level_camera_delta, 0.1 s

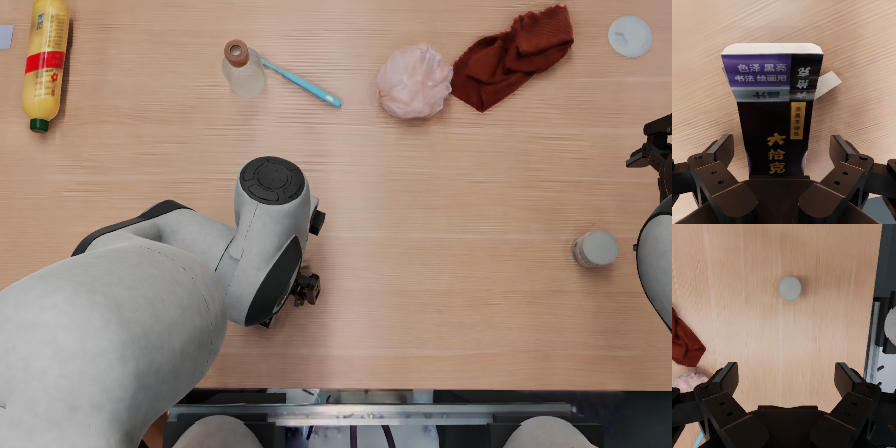R 318 591 131, 0 100 2, 0 2 -100, 85. L -111 886 63, -11 95 -28, 92 0 -38, 85. Camera 911, -1 98 18, 100 1 0

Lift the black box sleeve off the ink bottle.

L494502496500501501500
